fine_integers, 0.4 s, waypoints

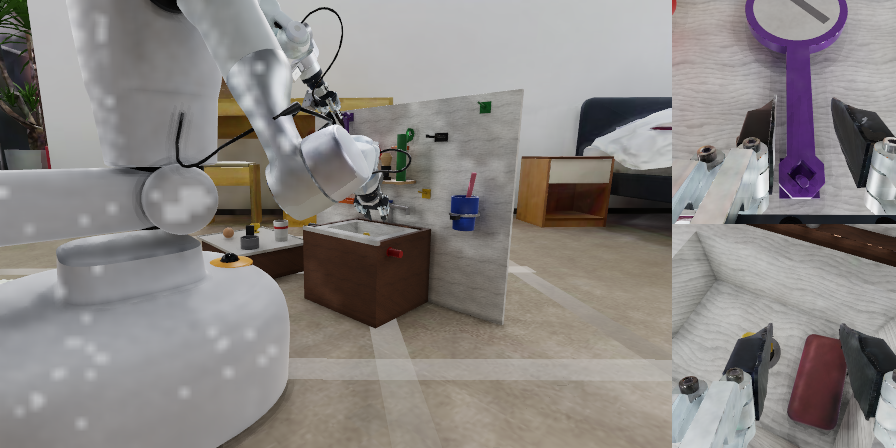R 541 -36 265, 67 42 -62, 50 -86 -4, 36. L 595 201 547, 64 6 -77, -9 100 0, 31. Camera -212 -768 448, 62 76 -18, 77 -63 0
54140,-3562,26494,-25289,-6562,-12108,3640,59482,20088,54732,-1081,24399,382,3082

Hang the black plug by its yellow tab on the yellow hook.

52104,-1828,25872,-26574,-6256,-11097,4277,59176,19976,54791,-1047,24421,355,3064
